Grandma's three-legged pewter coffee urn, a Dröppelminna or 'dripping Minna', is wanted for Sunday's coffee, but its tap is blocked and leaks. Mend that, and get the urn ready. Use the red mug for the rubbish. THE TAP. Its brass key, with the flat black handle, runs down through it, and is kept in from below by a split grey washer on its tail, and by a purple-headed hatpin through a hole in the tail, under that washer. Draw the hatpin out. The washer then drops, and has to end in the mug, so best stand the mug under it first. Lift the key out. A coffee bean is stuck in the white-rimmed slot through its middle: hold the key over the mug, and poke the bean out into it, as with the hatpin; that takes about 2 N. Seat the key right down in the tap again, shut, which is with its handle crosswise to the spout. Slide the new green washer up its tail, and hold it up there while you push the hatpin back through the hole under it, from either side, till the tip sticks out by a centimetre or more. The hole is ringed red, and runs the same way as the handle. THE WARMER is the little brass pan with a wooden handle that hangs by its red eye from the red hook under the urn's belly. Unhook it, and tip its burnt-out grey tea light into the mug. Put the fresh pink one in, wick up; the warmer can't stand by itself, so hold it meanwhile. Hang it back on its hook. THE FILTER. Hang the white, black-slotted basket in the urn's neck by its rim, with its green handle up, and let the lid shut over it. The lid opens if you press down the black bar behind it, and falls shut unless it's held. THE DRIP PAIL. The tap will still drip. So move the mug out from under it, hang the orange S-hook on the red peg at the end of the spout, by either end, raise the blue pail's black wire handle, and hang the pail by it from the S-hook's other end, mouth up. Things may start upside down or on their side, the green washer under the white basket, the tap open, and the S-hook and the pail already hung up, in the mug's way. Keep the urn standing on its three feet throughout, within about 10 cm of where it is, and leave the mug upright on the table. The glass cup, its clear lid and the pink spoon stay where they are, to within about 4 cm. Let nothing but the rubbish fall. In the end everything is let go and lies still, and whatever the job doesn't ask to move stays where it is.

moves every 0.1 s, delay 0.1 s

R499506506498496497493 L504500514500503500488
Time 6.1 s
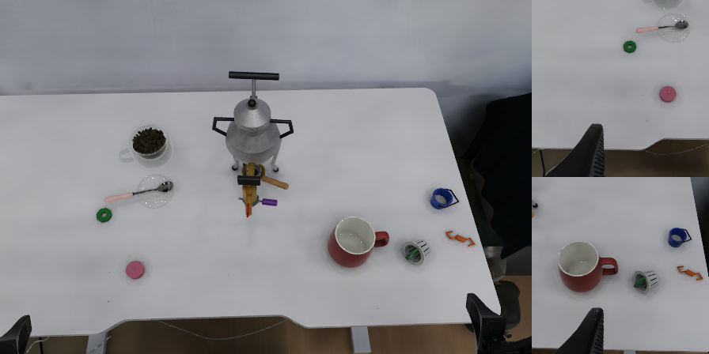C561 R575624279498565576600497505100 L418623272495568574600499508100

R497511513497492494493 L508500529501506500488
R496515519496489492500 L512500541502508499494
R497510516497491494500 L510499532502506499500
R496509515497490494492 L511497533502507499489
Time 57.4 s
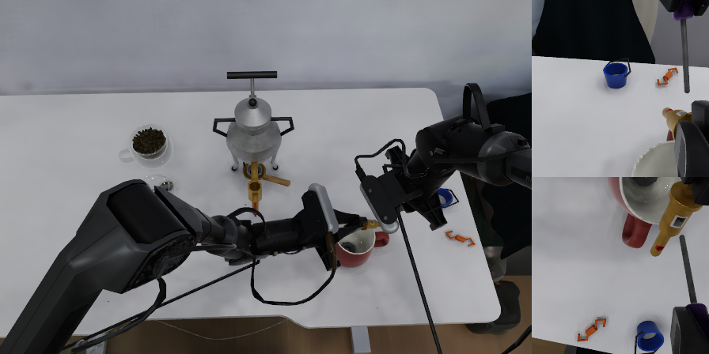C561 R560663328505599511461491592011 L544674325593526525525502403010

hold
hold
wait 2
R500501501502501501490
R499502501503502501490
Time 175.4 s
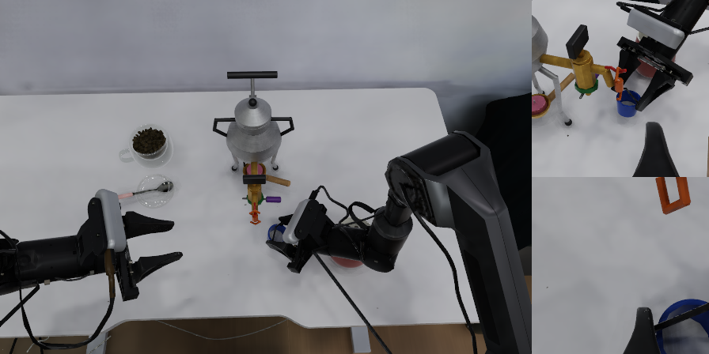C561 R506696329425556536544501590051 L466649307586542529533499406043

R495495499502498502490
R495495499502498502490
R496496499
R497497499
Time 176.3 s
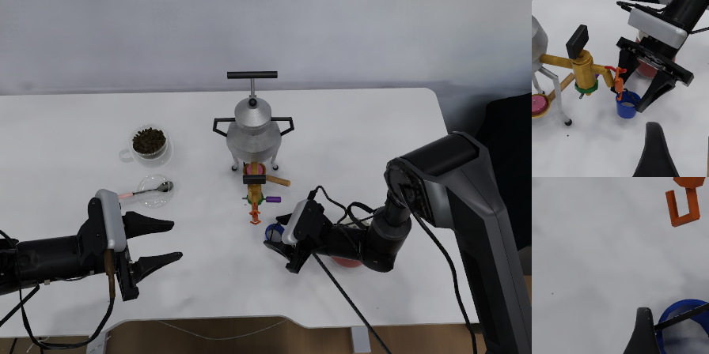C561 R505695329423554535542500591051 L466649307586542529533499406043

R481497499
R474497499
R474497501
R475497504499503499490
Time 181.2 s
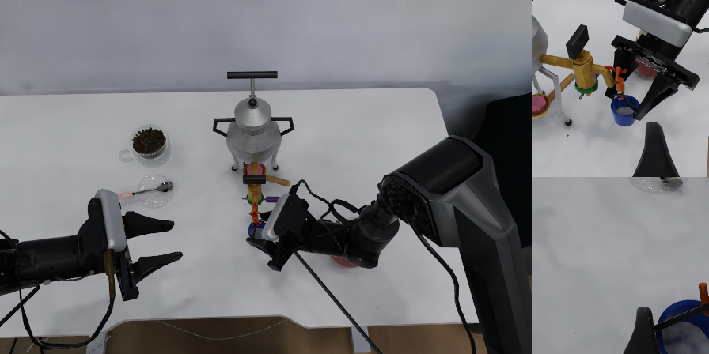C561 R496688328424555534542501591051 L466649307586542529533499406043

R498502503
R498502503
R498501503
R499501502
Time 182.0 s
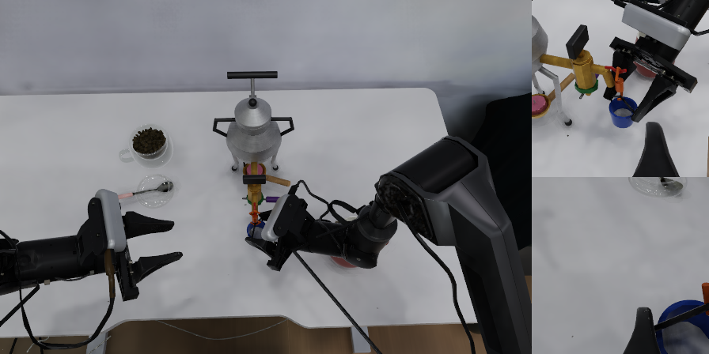C561 R496689328423553535541500591051 L466649307586542529533499406043

hold
R500500500500500499514
R500500500500500499514
R500500499499500499511
hold
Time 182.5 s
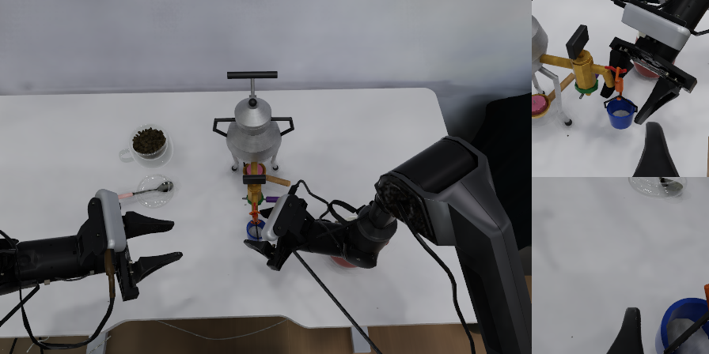C561 R496689329423553535541500591063 L466649307586542529533499406043

R508495496
R516490492
R530481485
R539474479
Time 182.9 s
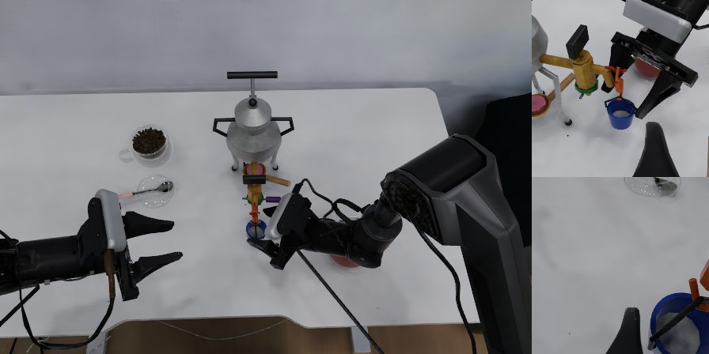C561 R499687328424554536542500591063 L466649307586542529533499406043

R542476485499499498500
R541481493497499496500
R540486499496500494500
R542491499494501492500
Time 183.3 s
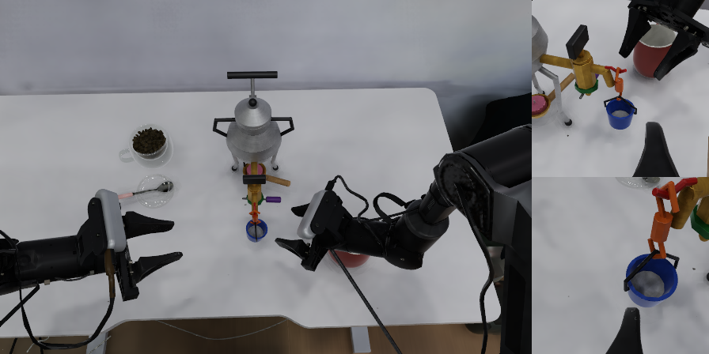C561 R512679326425556536543500590063 L466649307586542529533499406043

R544494497493501491500
R544494496493501491500
R544494495494502491500
R544495494494502491500
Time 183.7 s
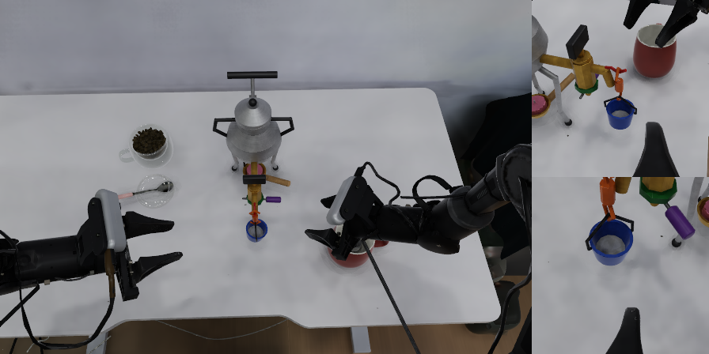C561 R526675328431563535545500589063 L466649307586542529533499406043

R542496494494502491500
R530498494495502493500
R525499494496501494500
R523498495497501495500
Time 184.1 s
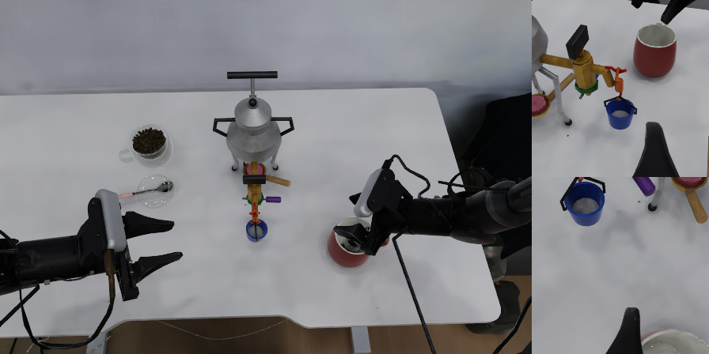C561 R538673328437570534548500588063 L466649307586542529533499406043

R522498495497501495500
R519498496497502495500
R516499497498502496500
R514499498498501497500
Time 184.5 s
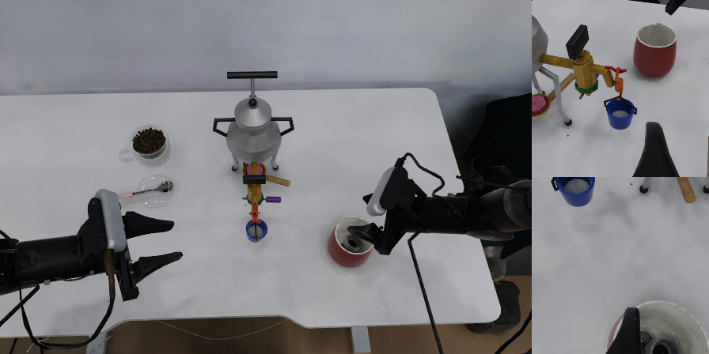C561 R544672328440573533549500587063 L466649307586542529533499406043

R513499498499501497500
R512499499499501497500
R511499500499501497500
R511499500499501497500
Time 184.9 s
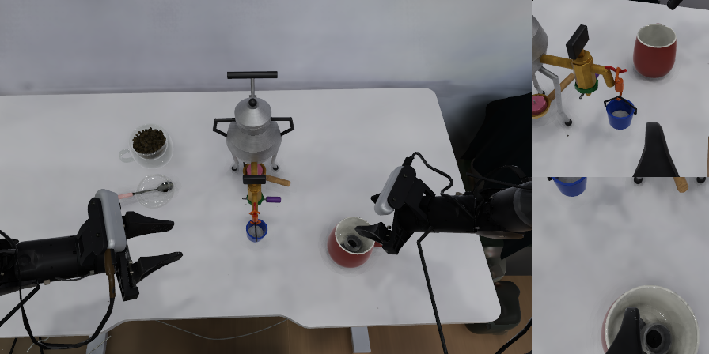C561 R548672327442574533550500587063 L466649307586542529533499406043

R509499500499501497500
R506500499
R504500500
R503500500
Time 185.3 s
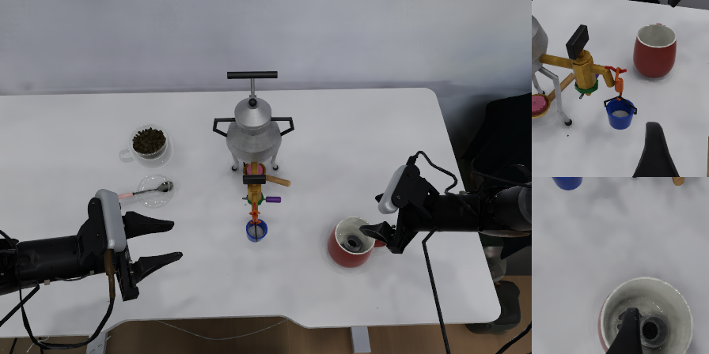C561 R549672327443575533550500586063 L466649307586542529533499406043

R503500500
R503500500
R502500500
hold
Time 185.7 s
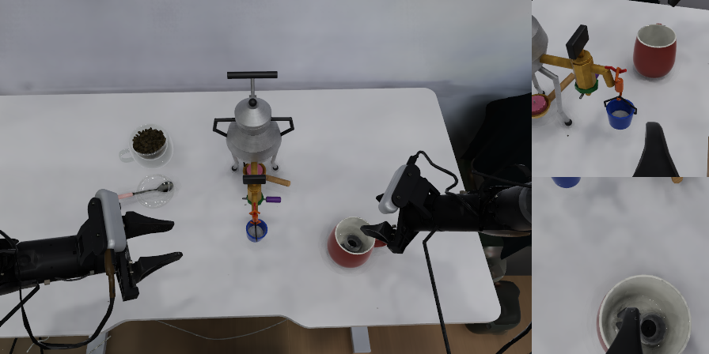C561 R550672327444576533551500586063 L466649307586542529533499406043

hold
hold
hold
hold
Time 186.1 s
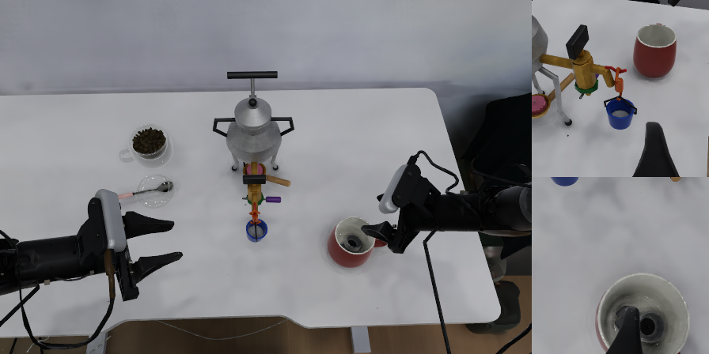C561 R550672327444576533551500586063 L466649307586542529533499406043

hold
hold
hold
hold
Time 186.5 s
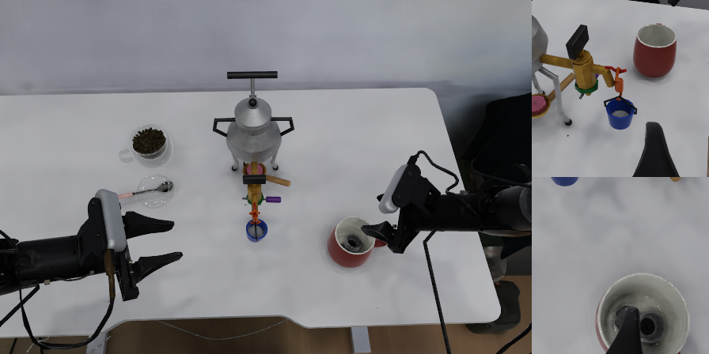C561 R550672327444576533551500586063 L466649307586542529533499406043

hold
hold
hold
hold
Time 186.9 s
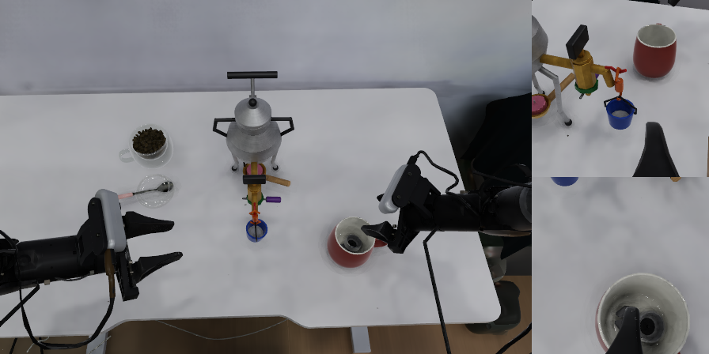C561 R550672327444576533551500586063 L466649307586542529533499406043

hold
hold
hold
hold
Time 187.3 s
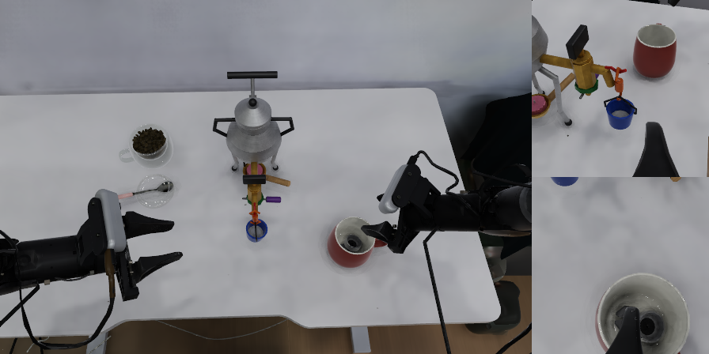C561 R550672327444576533551500586063 L466649307586542529533499406043

done
